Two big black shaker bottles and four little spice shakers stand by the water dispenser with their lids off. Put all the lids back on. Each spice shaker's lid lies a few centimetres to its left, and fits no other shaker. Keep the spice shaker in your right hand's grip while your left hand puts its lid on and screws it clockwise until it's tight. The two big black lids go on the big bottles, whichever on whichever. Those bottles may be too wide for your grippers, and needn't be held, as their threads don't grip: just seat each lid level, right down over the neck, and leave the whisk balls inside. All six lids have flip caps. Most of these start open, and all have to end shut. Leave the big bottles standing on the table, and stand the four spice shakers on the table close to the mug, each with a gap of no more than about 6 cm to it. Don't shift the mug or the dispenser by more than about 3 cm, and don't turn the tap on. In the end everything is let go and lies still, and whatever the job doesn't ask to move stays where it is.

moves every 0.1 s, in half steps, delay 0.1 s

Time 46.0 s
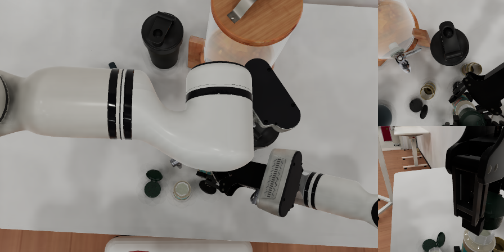C576 R516685277423558527533499594038e601634206 L517665276505600503548500413038e460576274

L504526497
L502522500502508500490
L502520500502516500490
L502514500500532500490
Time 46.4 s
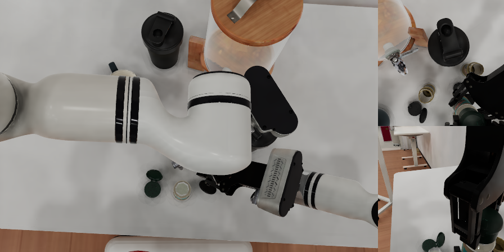C576 R516685277423558527533499594038e601634206 L517670276505600503543500410038e460579274

L502512500500544500490
R498496500 L500508502500566500490
R496496501 L500504502500588500490
R496496501 L502502502500594500490
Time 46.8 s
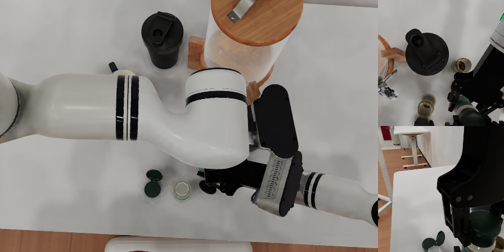C576 R516685277423558527533499594038e601634206 L517671276506600501502501400038e460581274

R498496498 L502502502500594500490
L502500500498594500490
L504500499498594500490e516494497
L504500499500594500490e519490494
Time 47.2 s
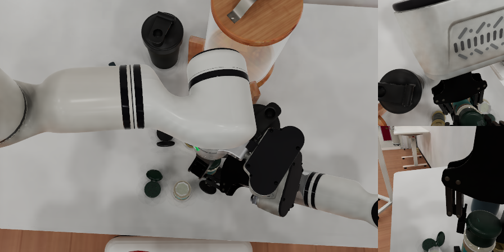C576 R516685277423558527533500594038e601634206 L517671277504600495428500431038e462582274

L506498501500596498490
L506498501500596500490
L506500499500596500490
R502504500 L506498497500554500490
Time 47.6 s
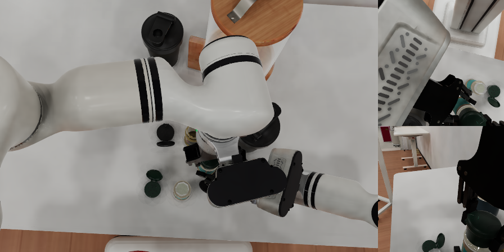C576 R516684277423557527533499594038e601634206 L517670277500600493400500497036e465581273

R502504500 L506494497500510500464
R504506501 L506496497500502498465
R504506501 L506496497500502498465
R504506499 L506498497
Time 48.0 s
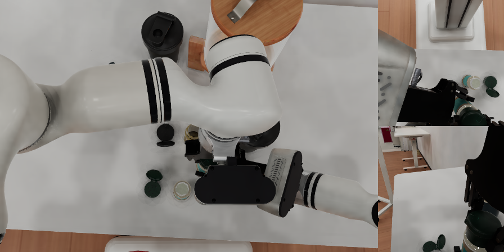C576 R515684277423557527533499594038e601634206 L517670277500600494400500502036e467581273

R504506499 L506498497
R504506499 L505498495
R504506499 L505498495
R504506499 L506498497
R504506499 L506498497
R504506499 L506498497
R504506499 L506498497
R504506499 L504498497
R504506499 L504498497
R504506499 L504498497
R504506499 L504498497
R504506499
R504506499
R504506499 L502496498500500500524
R504506499 L502494498500500500524
R502506500 L496474501500500500521
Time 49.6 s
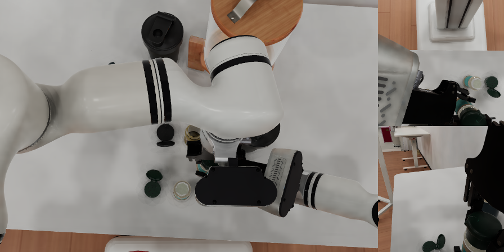C576 R516685277423558527533499594038e601635206 L520668275502600492400502503054e466580273

L476460513505500505506
R474506511 L433476502507510505500
R449516520 L391504494509520504500
R420524531 L362524493509522504500
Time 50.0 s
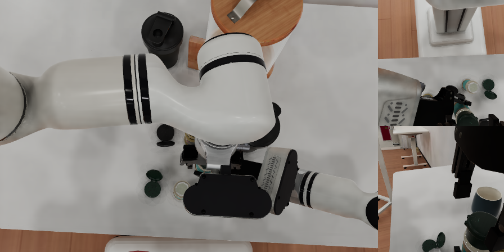C576 R512687278423558527533500594038e597637209 L511663272502600494401502512059e457577274

R403530538 L358528494511522502500
R394530542 L356530492511522502500
R392528543 L358530490511522502500e374488477
R392528541 L410520499507512503500e425486481
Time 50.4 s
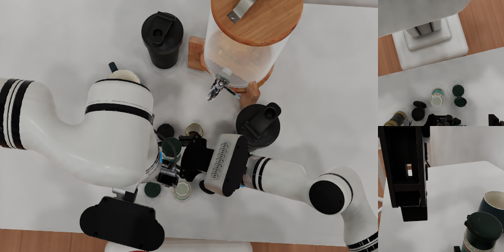C576 R493695286424559527534500594038e585643219 L485668267502600499405502531059e436577274

R389526539 L461506511
R389526537e434500571 L490504514
R387526539e433492578 L487506508
R392524541 L487506508
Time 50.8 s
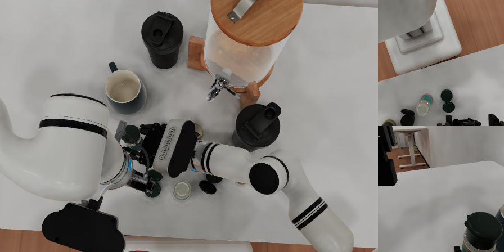C576 R473704294424559527534500594038e570643232 L482668267502600499405502532059e429576272

R389522539 L487506508
R415526526 L491504506
R448526526 L495502505
R475522519 L496502503
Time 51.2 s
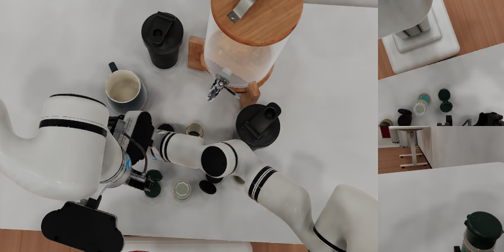C576 R458710298423558526531499595038e560638247 L481669268501600500405501531059e428576272

R489520516e467468539
R497516517e478478524
R501508514498506502490e486488515
R500500512498504502490
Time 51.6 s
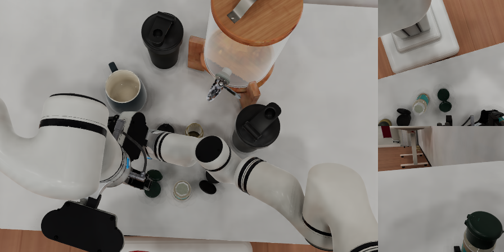C576 R456713299423558527531498595038e555633253 L480669268501600500405501531059e428576272

R501500506
hold
hold
hold
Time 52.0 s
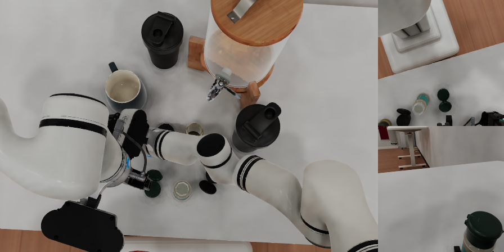C576 R456713300423558527532499595038e555632254 L480669268501600500405501531059e428576272

R500500500500500500520 L500500500500500500495
R500500500500500500520 L500500500500500500495
R515488495500500500517
R529474491
R555464500500504500500
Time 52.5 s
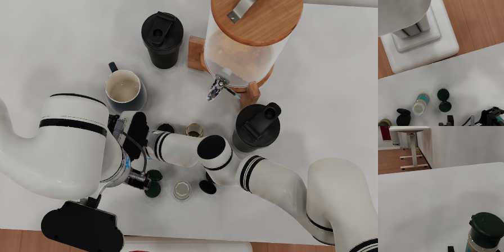C576 R457710297422557525531500595056e560631256 L480669268501600500405501531054e428576272

R573460511502508498500
R598454502502514498500
R615452493502518498500
R627454480500520498500
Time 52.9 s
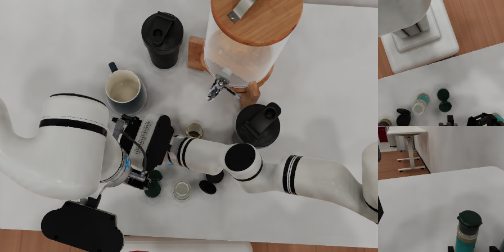C576 R469701294423557529535500594056e576625259 L480669268501600500405501531054e428576272

R629454472500522498500
R629454462502522498500
R628456458502522498500
R632466453500522498500
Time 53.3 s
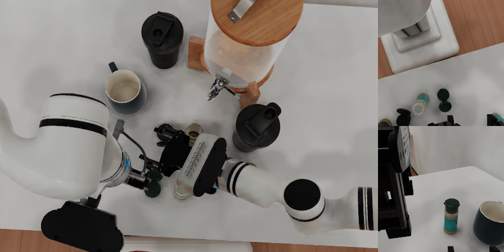C576 R495689285428556540548499588056e602619246 L480669268501600500405501531054e429576272

R633478451499522496500
R635492448499522496500 L529516505504504499500
R634502444500522498500e559468304 L559532509510510498500
R633514436498520498500e525466278 L598548510515520493500
